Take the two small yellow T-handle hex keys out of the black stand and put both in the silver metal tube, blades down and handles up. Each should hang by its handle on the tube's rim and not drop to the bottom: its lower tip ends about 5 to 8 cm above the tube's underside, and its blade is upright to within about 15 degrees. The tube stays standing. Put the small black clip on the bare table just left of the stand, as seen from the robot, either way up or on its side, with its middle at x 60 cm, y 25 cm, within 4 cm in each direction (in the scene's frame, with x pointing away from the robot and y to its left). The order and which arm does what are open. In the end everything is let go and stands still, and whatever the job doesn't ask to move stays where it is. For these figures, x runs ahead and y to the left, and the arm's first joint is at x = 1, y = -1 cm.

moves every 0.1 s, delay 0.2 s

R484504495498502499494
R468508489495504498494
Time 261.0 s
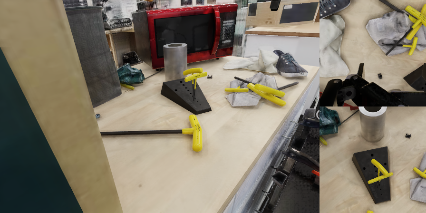C529 R596512415488599494446488417087e652430311

R445514482492506496488
R429518477490508495492
R421519477488509494486
R419518479488510494492
R420517481487510494487
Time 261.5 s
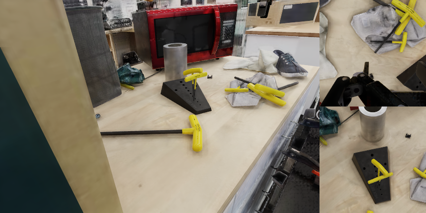C529 R579517408491599487440484421071e646430316

R421517481486511493492
R421516480486511493486
R420515480486511493492
R420516480486510493486
R420516479486510493491
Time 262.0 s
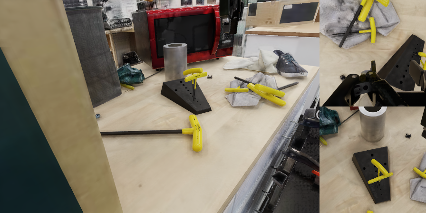C529 R550525398494596474430478432049e630431327

R430518481487509493489
R440521482488509493500
R459520486491507495500
R474518489493505496500
R486509494495503497500
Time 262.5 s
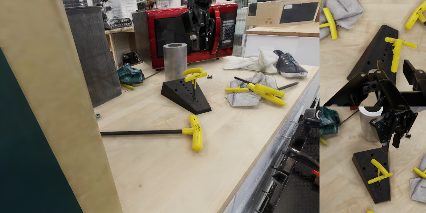C529 R526535389497592462422474443036e613436336

R492501497496502499500
R494495499497502499500
R495493499
R496493499
R496494498
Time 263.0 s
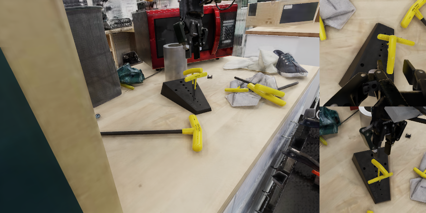C529 R524538389498592460421474444036e609438338

R497495498
R497496499
R498498500
hold
hold
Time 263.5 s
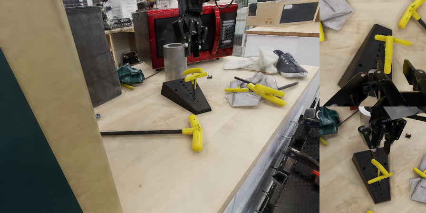C529 R523536388498591459420474445036e608439338

hold
hold
hold
hold
hold
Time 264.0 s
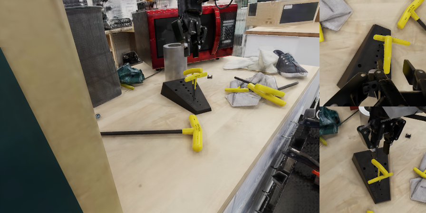C529 R523536388498591458420474446036e608439339

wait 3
R500509496
R500517492
R500523489
R500521490
R499521491
R498518492
R498517492502500502500
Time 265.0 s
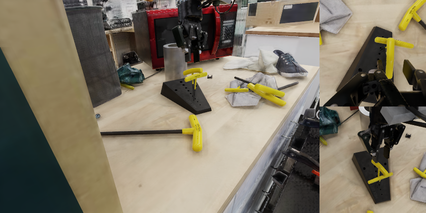C529 R523542386500590456419474447036e606440339

R498516492502500502500
R498515492503499502500
R498514493503499502500
R498514493503499502500
R498513493502499502500
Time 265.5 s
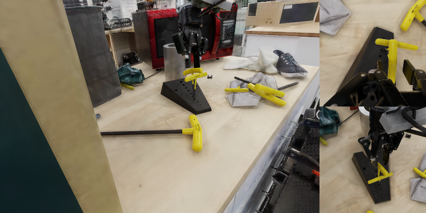C529 R523545385500590456419474448036e606440340

R499511494502499502500
R498508496502499502500
R498507497503499502500
R498505497503499502500
R498505497503499502500
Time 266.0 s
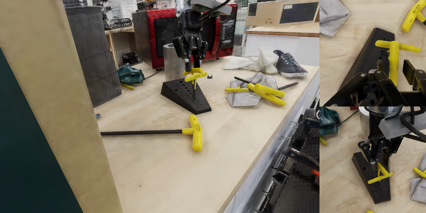C529 R523547384500590456419474448036e605440339

R499505497503499502500
R499505497503499502500
R499505497503499502500
R499505497503499502500
R499505497503499502500
R500504497502499502500
R501501497
R502499498
R502497499
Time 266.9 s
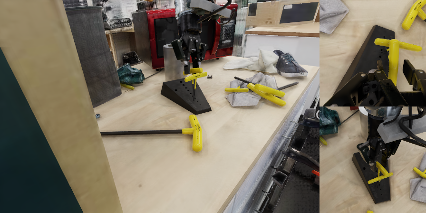C529 R522549383499590457419474447036e605440339

R502496499
R502496499
R502496499
R502496499
R502497499
R502499500
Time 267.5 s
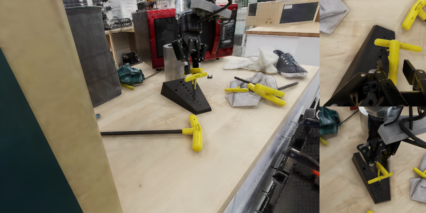C529 R522549383499591458420474447036e606440339

hold
hold
hold
hold
hold
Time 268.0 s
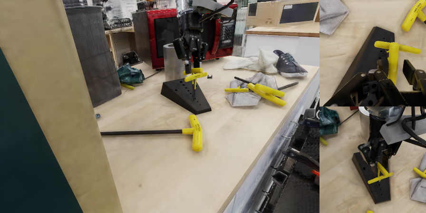C529 R523548383498591458420474446036e607439338

R499501501500500500464
R499501501500500500464
R499501501500500500467
R500501501500500500476
R500501501500500500486
R500501501500500500486
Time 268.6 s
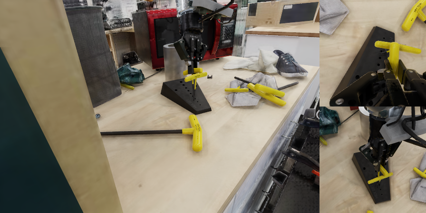C529 R523548383498591458420474446013e607439338

R500501501500500500486
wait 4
R500494503
R500487505
R500468511
R500450516
R499435530503494500490
R498427542506488501490
R497430555511480501490
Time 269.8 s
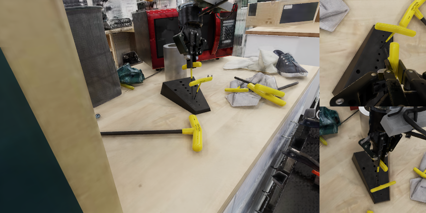C529 R522537388496591460422472445013e608439339

R495436563513476501490
R492446570515474500490
R488455576515473500490
R486464580517470500490
R485469581518467500490
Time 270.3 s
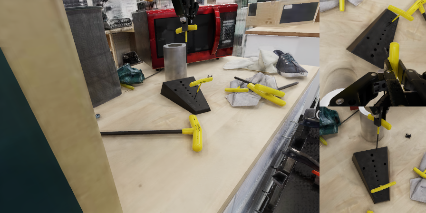C529 R519513410498597476443479420013e606441342

R487475575517469500490
R488478568516472500490
R491483554513479499490
R492486544510483498490
R494491529507490498490
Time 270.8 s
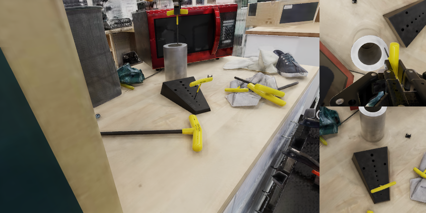C529 R516505433497600495475495403013e599448349

R496495518504494497490
R499497511503497497490
R500498507502499496490
R502497506502499496490
R502497505501500496490
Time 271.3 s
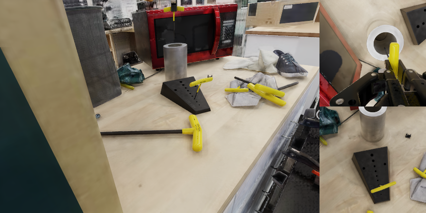C529 R514504438497600499481498402013e597451352

R502498504501500496490
R502498504501500496490
R503498504501500497490
R503498504501500497490
R503498504501500497490
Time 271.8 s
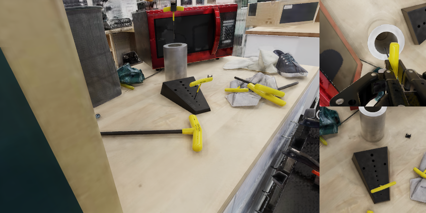C529 R514504438497600499481499402013e597451353

R503498504501500497490
R503498503501500497490
R503498503501500497490
R502498503501500497490
R502498502500500497490
R502499502500500497490
R501499502
R501499502
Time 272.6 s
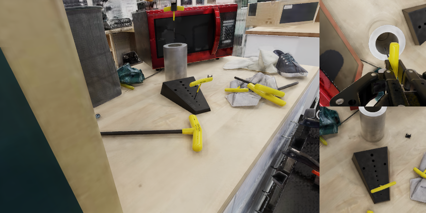C529 R514503439498600499481499402013e597452353

R501499502
R501499502
R502499502
R502499502
R502498502
R502498502
R502513503
R501529504
R501538505
R501547506
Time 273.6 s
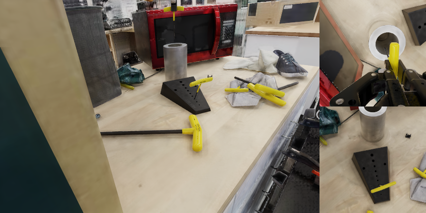C529 R514505439498600499481499402013e596452353

R501548505
R502544503
R502531501
R502525500
R501520500
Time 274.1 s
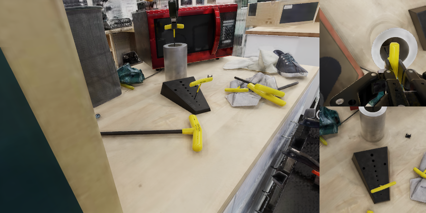C529 R514522441499600498481498402013e596453354

R501519500
R501517499
R501515499
R500513499
R500512500
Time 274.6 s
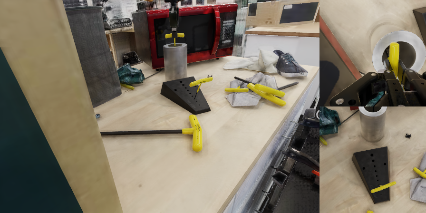C529 R514529441499600498481498402013e596453354

R500511500
R500511500
R500510500
R500507500
R499504501
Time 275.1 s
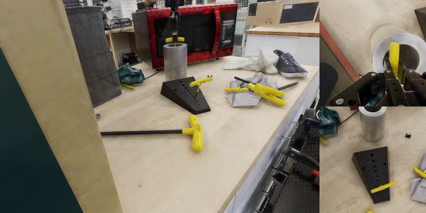C529 R515533441499600498481498402013e596453354

R499502501
R499502501
R499502501
R499502501
R499502501
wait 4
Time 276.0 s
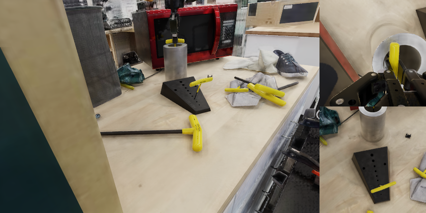C529 R514534441500600499481499402013e595453353

hold
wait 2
R500501500
R500503500
R500503500500500501518
R500503500500500501518
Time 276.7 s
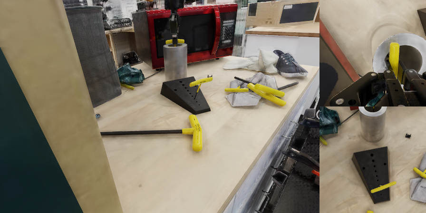C529 R514534441500600500482500402013e595453353

R501503499499500501518
R501502498499500500510
hold
hold
hold
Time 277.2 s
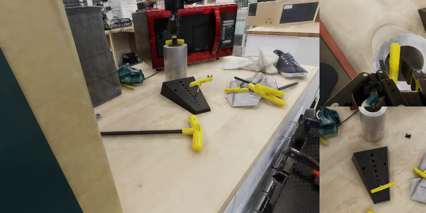C529 R514535441500600500482500402031e596452353

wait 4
R501488499
R501476499
R504467485501497501500
R507461470503494501500
R513472446506489501500
R520487426509485500500
R524500413511483501500
R529508406512481501500
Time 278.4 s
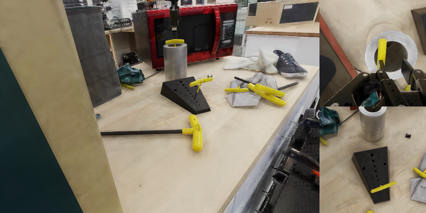C529 R514526433498600504489504401031e602446346

R533511405512481502500
R535511407512482502500
R535510409512483503500
R534509411512484504500
R532508413513484504505
